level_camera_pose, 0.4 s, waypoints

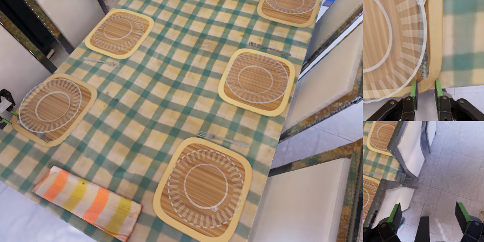R 452 264 66, 4 88 48, 99 2 -11, 88. L -648 643 343, 1 100 -2, -49 -1 -87, 30. Camera 665, -5 90 44, 100 5 0
R613566266504588548599502489088 L338661336501600498451499413030

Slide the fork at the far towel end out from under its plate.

L341663335500600500451500413031
